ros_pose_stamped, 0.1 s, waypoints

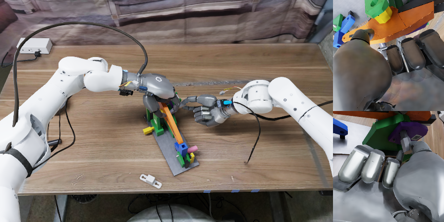R 595 -51 111, 20 98 -9, 7 8 99, 16, tips -39 -149 234, -38 -176 234, -14 -141 137, 7 -140 130, 21 -146 122. L 537 9 134, -13 -14 -98, 54 -84 5, 12, tips -55 159 216, -56 179 216, -25 149 131, -6 151 126, 10 156 118. Camera 37 28 877, 57 -1 -82, -3 -100 0
right_pose: {position: {x: 0.5947, y: -0.0508, z: 0.1111}, orientation: {x: 0.094, y: 0.733, z: 0.672, w: 0.050}}
right_gripper: {position: 0.0156}
right_thumb: {thumb_x: -0.0392, thumb_y: -0.1486, thumb_z: 0.2336}
right_index: {index_x: -0.0385, index_y: -0.1758, index_z: 0.2339}
right_middle: {middle_x: -0.0136, middle_y: -0.1411, middle_z: 0.1368}
right_ring: {ring_x: 0.0070, ring_y: -0.1398, ring_z: 0.1302}
right_little: {little_x: 0.0208, little_y: -0.1463, little_z: 0.1220}
left_pose: {position: {x: 0.5372, y: 0.0094, z: 0.1337}, orientation: {x: 0.956, y: 0.278, z: -0.084, w: 0.048}}
left_gripper: {position: 0.0124}
left_thumb: {thumb_x: -0.0547, thumb_y: 0.1589, thumb_z: 0.2158}
left_index: {index_x: -0.0558, index_y: 0.1792, index_z: 0.2163}
left_middle: {middle_x: -0.0249, middle_y: 0.1494, middle_z: 0.1306}
left_ring: {ring_x: -0.0058, ring_y: 0.1509, ring_z: 0.1257}
left_little: {little_x: 0.0102, little_y: 0.1559, little_z: 0.1181}

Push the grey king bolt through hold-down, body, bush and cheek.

right_pose: {position: {x: 0.5910, y: -0.0452, z: 0.1110}, orientation: {x: 0.078, y: 0.722, z: 0.684, w: 0.069}}
right_gripper: {position: 0.0000}
right_thumb: {thumb_x: -0.0393, thumb_y: -0.1483, thumb_z: 0.2337}
right_index: {index_x: -0.0383, index_y: -0.1754, index_z: 0.2338}
right_middle: {middle_x: -0.0136, middle_y: -0.1411, middle_z: 0.1367}
right_ring: {ring_x: 0.0070, ring_y: -0.1398, ring_z: 0.1301}
left_pose: {position: {x: 0.5369, y: 0.0093, z: 0.1340}, orientation: {x: 0.955, y: 0.279, z: -0.084, w: 0.048}}
left_gripper: {position: 0.0000}
left_thumb: {thumb_x: -0.0555, thumb_y: 0.1580, thumb_z: 0.2163}
left_index: {index_x: -0.0560, index_y: 0.1796, index_z: 0.2164}
